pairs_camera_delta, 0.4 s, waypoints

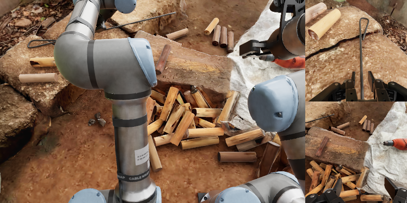R 297 -129 624, -2 2 100, 100 1 2, 87. L -284 -327 1011, -68 48 56, -33 -88 35, 30. Camera 903, 1 -48 -88

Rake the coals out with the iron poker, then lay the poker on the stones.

R: grip=+1 | L: position x=+20 y=+9 z=-110 rotation rx=+1.4 ry=+8.5 rz=-7.6 grip=+1
